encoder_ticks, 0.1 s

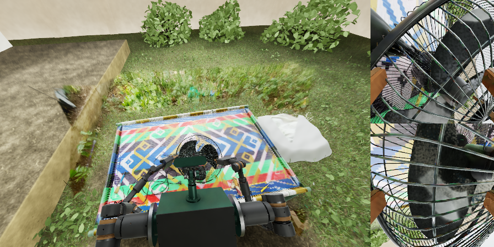R joints 156 -98 79 104 11 -84 5, 492 -293 272, 58 38 -72, -26 92 28, 72. L joints -149 -86 126 -72 -79 22 -7, 592 106 183, 57 -78 -27, 2 -32 95, 72. Camera -115 33 1442, 68 -3 -73, -8 -100 -3
3828,933,2949,3226,2178,1090,2108,72,357,1064,3481,1224,1146,2295,1970,72

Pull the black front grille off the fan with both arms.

3832,936,2954,3224,2202,1085,2098,72,354,1059,3467,1231,1114,2321,1987,72
